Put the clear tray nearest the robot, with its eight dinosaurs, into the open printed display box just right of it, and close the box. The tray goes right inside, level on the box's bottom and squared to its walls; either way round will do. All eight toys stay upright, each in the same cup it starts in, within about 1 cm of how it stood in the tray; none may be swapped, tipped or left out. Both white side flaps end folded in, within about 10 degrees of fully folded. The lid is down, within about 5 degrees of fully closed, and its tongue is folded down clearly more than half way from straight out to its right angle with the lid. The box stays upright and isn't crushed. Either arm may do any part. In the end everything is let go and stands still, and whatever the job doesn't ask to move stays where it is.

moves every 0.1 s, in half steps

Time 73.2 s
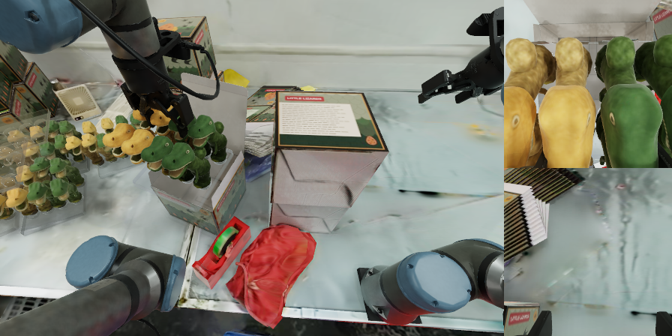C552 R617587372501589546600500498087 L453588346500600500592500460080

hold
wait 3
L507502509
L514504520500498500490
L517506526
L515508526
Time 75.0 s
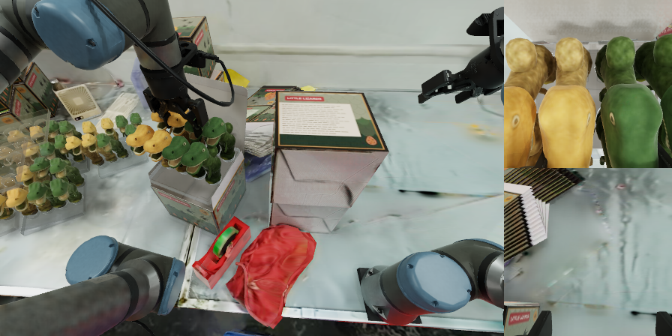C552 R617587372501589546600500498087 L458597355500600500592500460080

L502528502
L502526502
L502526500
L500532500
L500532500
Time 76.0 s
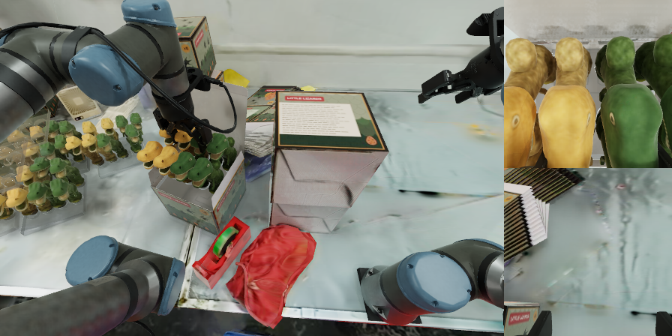C552 R617587372501589546600500498087 L458611356500600500592500460080

L502524500
L502532500
L500532500
L500532500
L500532500
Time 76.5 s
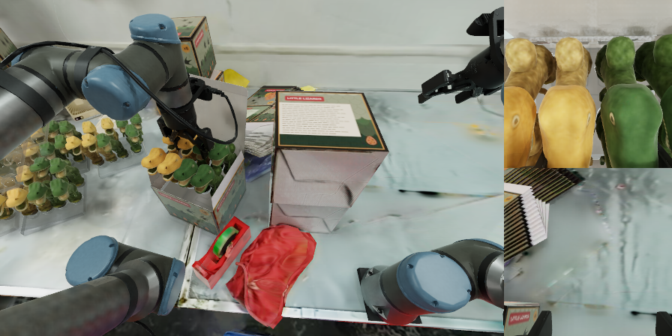C552 R617587372501589546600500498087 L458618355500600500592500460080

L500532502
L500526500
L500526500
L500528500
L500534500
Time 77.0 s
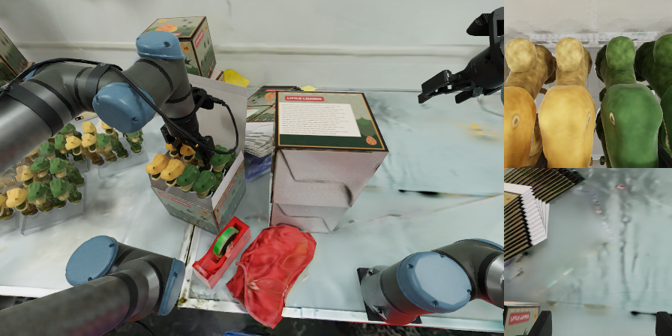C552 R617587372501589546600500498087 L458624355500600500592500460080

L502534502
L502534502
L500532500
L500532500
L500526500
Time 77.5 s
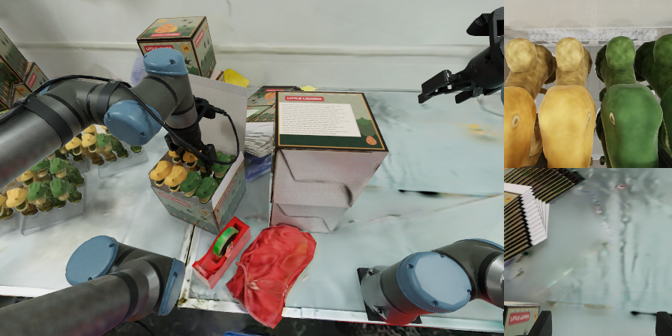C552 R617587372501589546600500498087 L458632355500600500592500460080

L500526502
L500528500
L500534500
L500534500
L500532500
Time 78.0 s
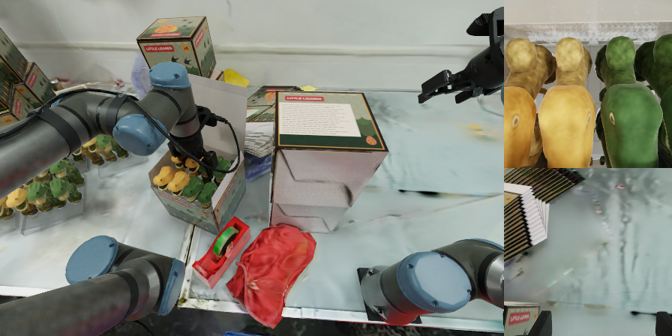C552 R617587372501589546600500498087 L458639355500600500592500460080

L502530502
L502526502
L500518500
L500516500
L500518500
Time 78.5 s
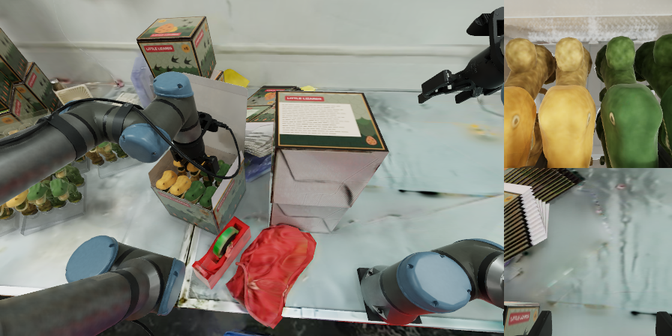C552 R617587372501589546600500498087 L458643355500600500592500460080

L500520502
L500518500
L500516500
L500514500
L500512500
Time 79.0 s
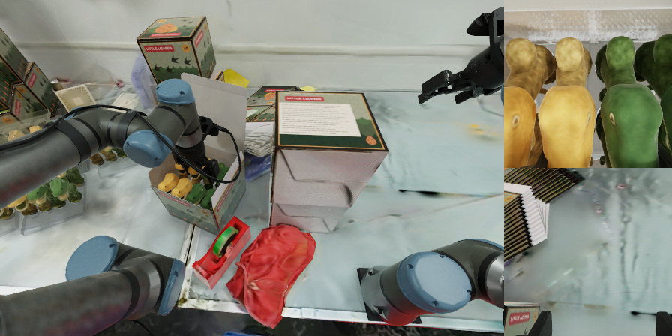C552 R617587372501589546600500498087 L458647356500600500592500460080

L502512502
L502510502
L500510500
L500508500
L500508500
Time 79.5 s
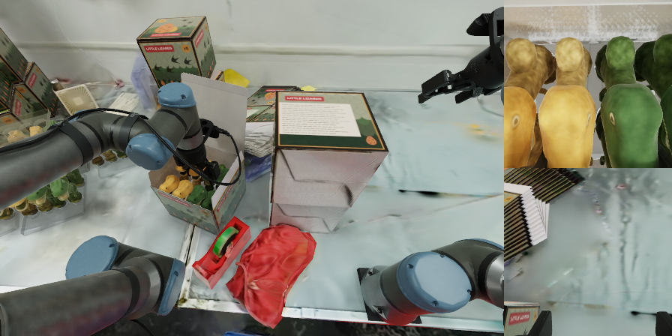C552 R617587372501589546600500498087 L458649356500600500592500460080

L500506502
L500508500
L500508500
L500506500
L500506500
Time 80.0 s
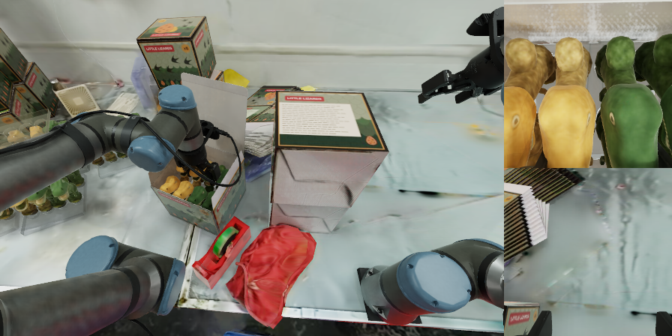C552 R617587372501589546600500498087 L458651356500600500592500460080

L500506500
L500506500
L500506500
L500506500
L500506500
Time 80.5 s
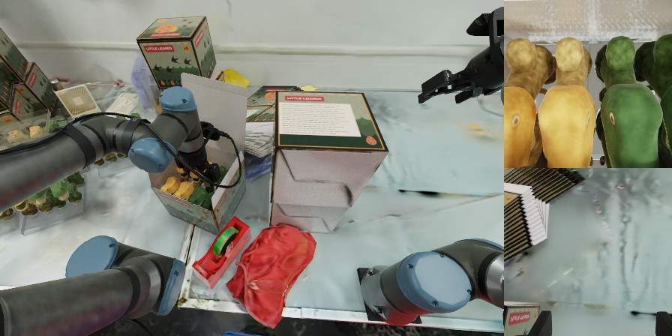C552 R617587372501589546600500498087 L458652356500600500592500460080

L500506500
L500504500
L500504500
hold
hold
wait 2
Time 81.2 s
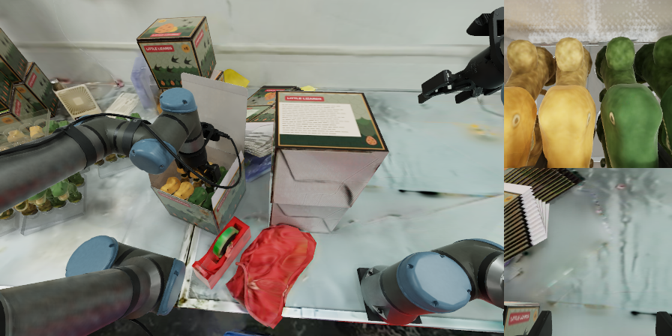C552 R617587372501589546600500498087 L458653356500600500592500460080

L500500500498500500514
L500500500498500500508
L500500500500500500508
L502498502502500500505
hold
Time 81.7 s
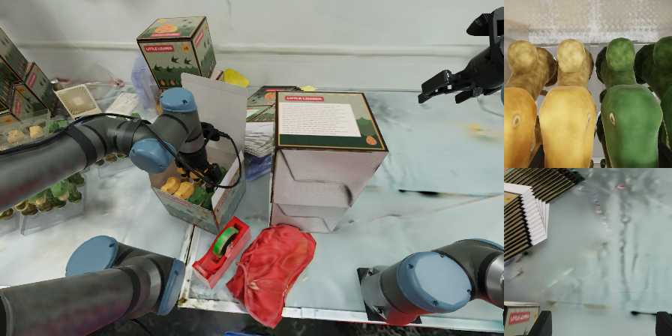C552 R617587372501589546600500498087 L458653356500600500592500461088

hold
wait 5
L500486500
L500472500
L500444500
L500426500
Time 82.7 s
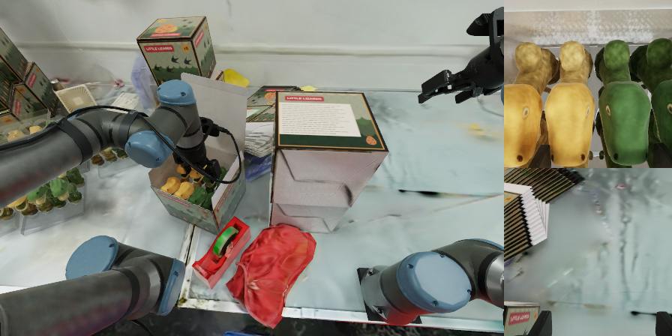C552 R617587372501589546600500498087 L458646356500600500592500460088

L489420511
L477430522
L458438530
L449440528
L439446527
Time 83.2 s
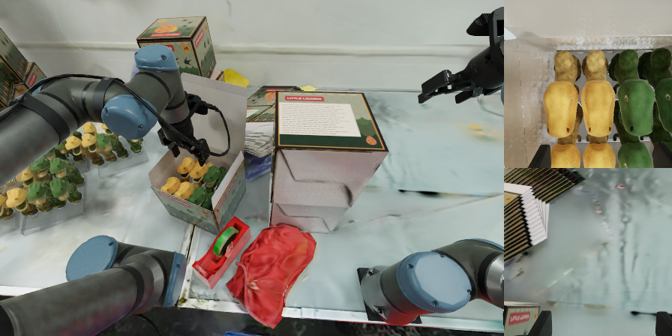C552 R617587372501589546600500498087 L451630361500600500592500460088

L437452527
L451480521
L466502514
L477520507
L483516506
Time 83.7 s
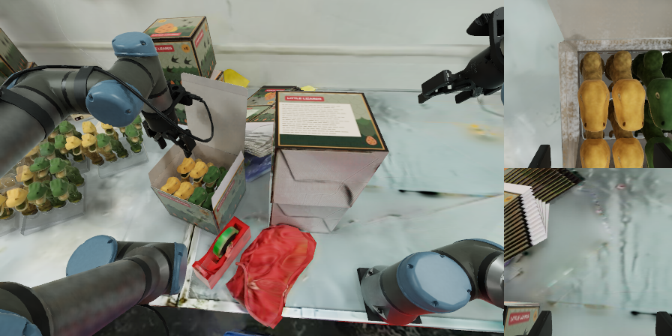C552 R617587372501589546600500498087 L442628365500600500592500460088

L494522501
L502526498
L507534495
L507526495
L513522493
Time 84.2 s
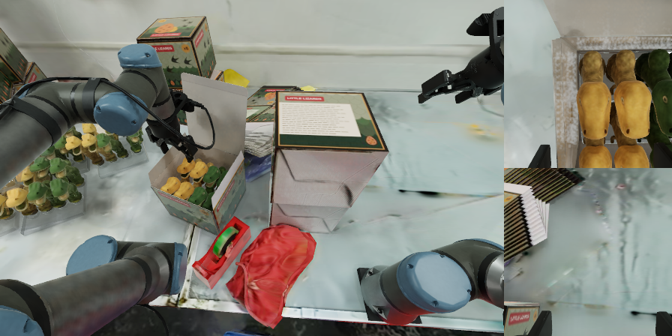C552 R617587372501589546600500498087 L442633365500600501592500460088

L519518490
L525520489
L526520487
L526520487
L517514490
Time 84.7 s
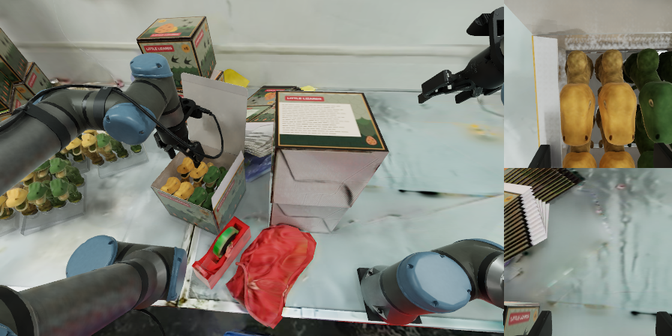C552 R617587372501589546600500498087 L447637362500600501592500460088

L519510492
L521508490
L530508485
L530508485
L523508489
